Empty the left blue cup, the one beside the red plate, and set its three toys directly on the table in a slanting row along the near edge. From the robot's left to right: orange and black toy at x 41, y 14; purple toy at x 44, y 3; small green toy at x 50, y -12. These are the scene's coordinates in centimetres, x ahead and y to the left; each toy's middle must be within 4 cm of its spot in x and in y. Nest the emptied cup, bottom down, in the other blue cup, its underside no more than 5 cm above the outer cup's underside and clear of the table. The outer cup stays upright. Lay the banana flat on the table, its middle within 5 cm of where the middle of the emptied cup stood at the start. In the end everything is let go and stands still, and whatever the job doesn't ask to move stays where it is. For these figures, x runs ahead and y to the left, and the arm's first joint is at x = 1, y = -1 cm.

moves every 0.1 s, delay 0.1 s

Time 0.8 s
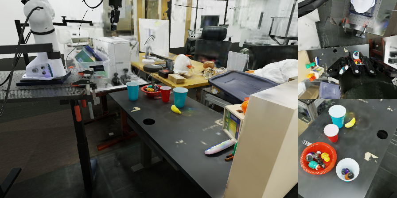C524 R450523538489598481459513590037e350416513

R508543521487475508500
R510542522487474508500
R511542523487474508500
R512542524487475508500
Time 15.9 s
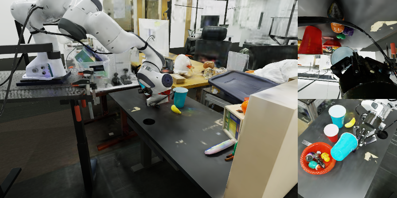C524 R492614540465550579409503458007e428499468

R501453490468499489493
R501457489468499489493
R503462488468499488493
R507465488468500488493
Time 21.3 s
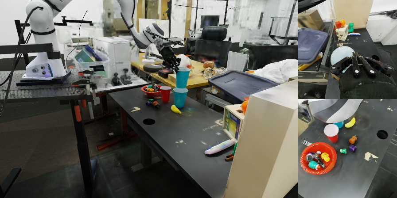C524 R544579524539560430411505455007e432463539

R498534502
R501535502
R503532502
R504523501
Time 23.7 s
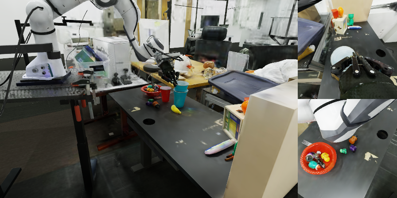C524 R543601524538561430411506456007e437479541

R500500500501500500537
R500500500501500500537
R500499500500500500535
R500498500500500500525
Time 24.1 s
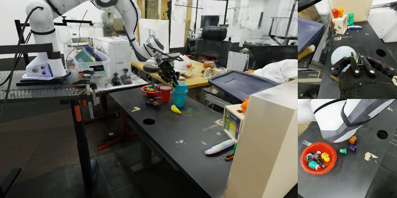C524 R543601524538561431411506456023e437479541

R499491502501500500516
R497485504502500500507
R493473506505499501500
R489460508509499501500
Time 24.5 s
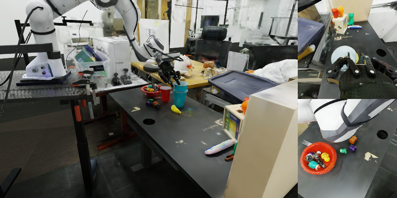C524 R544601525539562432411507455044e437477540

R483459502515498503516
R477462495521497504516
R473476486525497506512
R471487480526496507500
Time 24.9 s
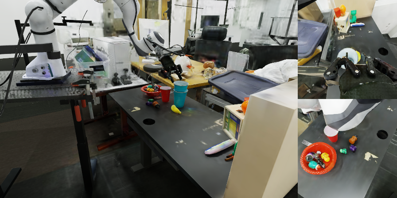C524 R545594526542570442412514454058e436469535

R471499477526495507500
R473506478526495507500
R476511480526495507500
R479512482526495506500
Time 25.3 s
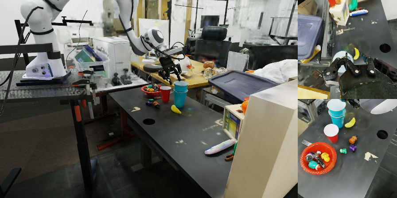C524 R541595518541584465413523456059e435462520

R482512483526494506500
R485514484526494505500
R489518486526494504500
R492521487527494504500
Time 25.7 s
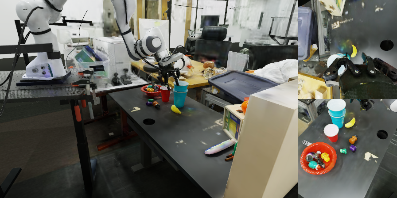C524 R537601510537592489414530459059e434464501

R495525490527494503500
R498527493528493502500
R504529498524494501500
R508528503520495501500
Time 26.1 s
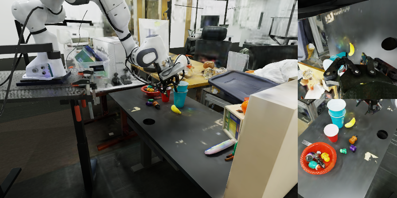C524 R534608503534593515414537464059e430474477

R510526509516495501500
R510521514513495502500
R508513515509495502500
R507509514506496502500
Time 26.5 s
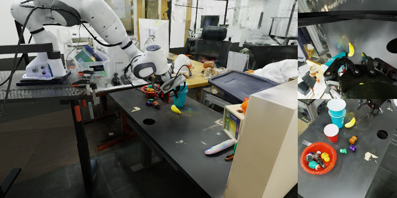C524 R535616502534589530415542469059e425490464

R506506513504496502500
R505505513503496502500
R504505512502496502500
R503506512502496502500
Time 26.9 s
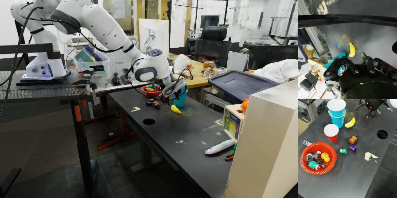C524 R537619503534588534415544471059e425496463

R502506512502495502500
R502503512502495502500
R501500511501496502500
R501498510501496502500
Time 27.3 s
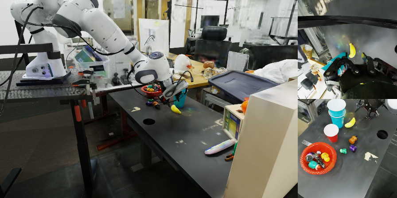C524 R538622504534587535415544472059e425499464

R500496509500496502500
R500496510500496502500
R499496510500496502500
R499496509500496502500
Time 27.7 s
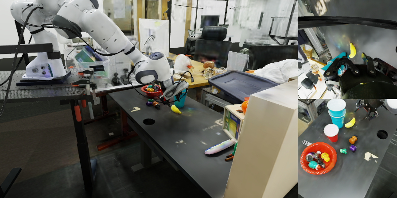C524 R538622505533587536415544471059e425499464

R499497505500497501500
R499498501
R499499498
R499499498
